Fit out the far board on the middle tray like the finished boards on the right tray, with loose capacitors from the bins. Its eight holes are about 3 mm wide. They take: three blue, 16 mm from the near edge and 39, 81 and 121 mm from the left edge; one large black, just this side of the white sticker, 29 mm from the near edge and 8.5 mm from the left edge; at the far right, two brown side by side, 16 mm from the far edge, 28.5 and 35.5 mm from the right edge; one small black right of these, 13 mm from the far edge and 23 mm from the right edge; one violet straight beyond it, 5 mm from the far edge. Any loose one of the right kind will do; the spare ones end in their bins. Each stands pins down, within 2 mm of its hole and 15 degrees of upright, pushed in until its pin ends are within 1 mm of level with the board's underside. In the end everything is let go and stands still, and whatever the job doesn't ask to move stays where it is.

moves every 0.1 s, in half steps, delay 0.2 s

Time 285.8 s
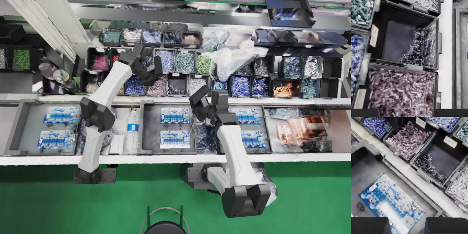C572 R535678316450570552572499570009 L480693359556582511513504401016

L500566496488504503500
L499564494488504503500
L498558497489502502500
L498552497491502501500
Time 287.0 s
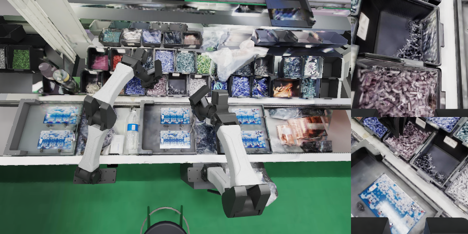C572 R535678316450570552572499570009 L480702359556582506510501401016

L501504497
L500502500
hold
hold
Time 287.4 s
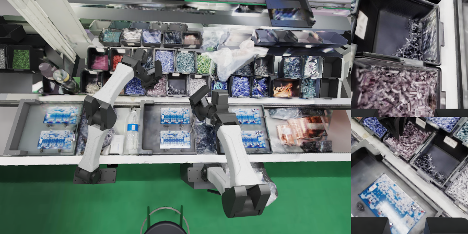C572 R535678316450570552572499570009 L480702358556582506510500400016

L501496502
L501492502
L501494502
L504494502
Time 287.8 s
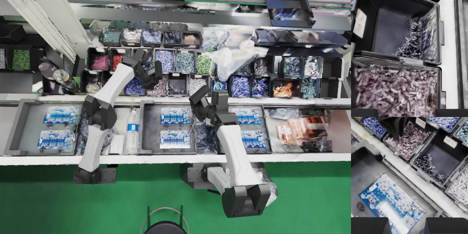C572 R535678316450570552572499570009 L480703358556583505510500400016

L506496501
L515500502
L524504501
L524504504
L527502502
L530498503
L530496503
L528496504
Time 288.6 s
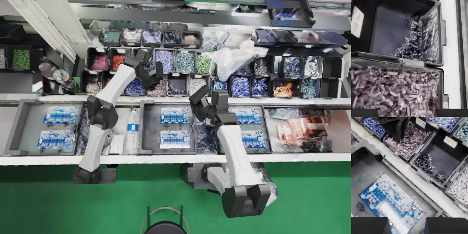C572 R535678316450570552572499570009 L481705358556583504509499400016

L524496504
L520496506
L518496506
L515494505
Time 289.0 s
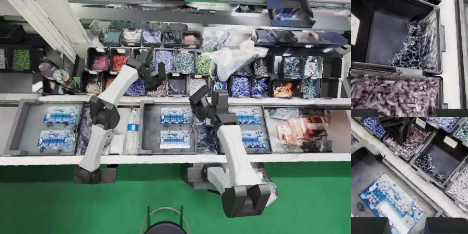C572 R535678316450570552572499570009 L484706358556583504509499400016

L515494505
L512494504
L512494504
L510494505
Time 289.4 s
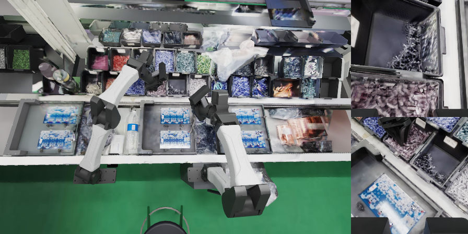C572 R535678316450570552572499570009 L485706358556582504509499400016

L510494505
L509494504
L505496504
hold
L498498504
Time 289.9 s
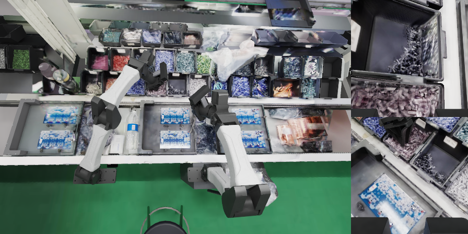C572 R535678316450570552572499570009 L486706358556582505510500400016

hold
hold
hold
hold
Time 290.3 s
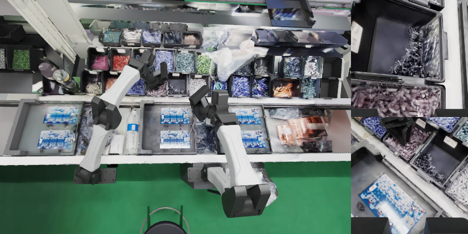C572 R535678316450570552572499570009 L486705359556583506510501401016

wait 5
L499502498
L497506499500502500500
L498508501501504502500
L498514501
L498518501503506501500
L497516499
L495518496
L494514490
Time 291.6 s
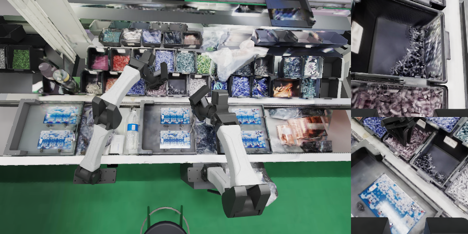C572 R535678316450570552572499570009 L487707360556582507510502400016

L494514490
L495516489
L495514489
L494514490
L494514490
L494514490
L495514491
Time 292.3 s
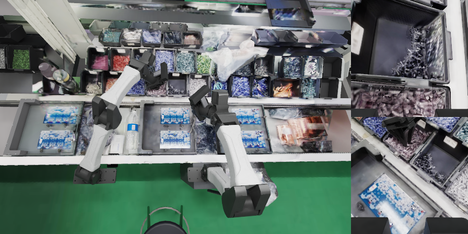C572 R535678316450570552572499570009 L487707360557582508509503400016

L495514491
L495514491
L495514491495500503500
L495514491495500503500
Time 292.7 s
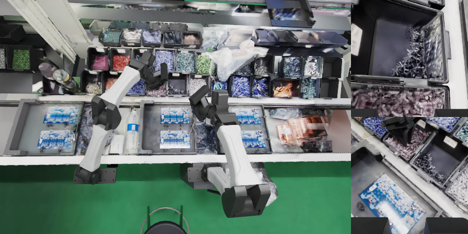C572 R535678316450570552572499570009 L487707360557582507507504400016

L495514491495500503500
L495514491
L495514491
L495514491
L495514491
L495514491495498503500
L496512493495498503500
L496512493495498503500
L497506495
L498502497497502502500
L497496499
L501492509503504501500
L503490512
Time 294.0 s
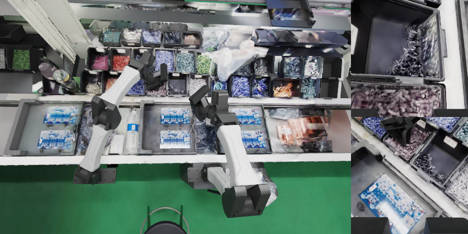C572 R535678316450570552572499570009 L486707359556582505506502400016

L502490515506502499500
L501492516506500499500
L501494516506500499500
L501496516506500499500
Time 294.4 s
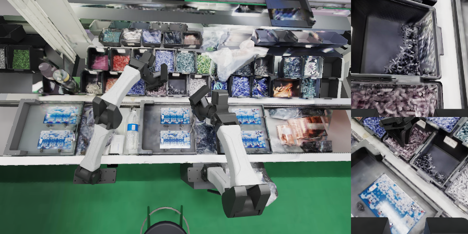C572 R535678316450570552572499570009 L486707358556583503504501400016

L499498517506500499500
L499498517506498499500
L501498516506498499500
L500498514
L500498514
L500498514
L500498514
L500498514
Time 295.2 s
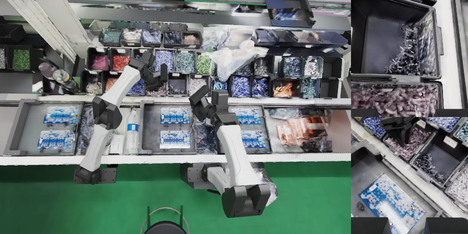C572 R535678316450570552572499570009 L486707358556583503504501400016

L500498514
L500498514
L500498514
L500498514
L500498514
L500498514
L500498514
L500498514
L500498514504498500493
L498498513504498500492
L498498513
L499498506
L498498504
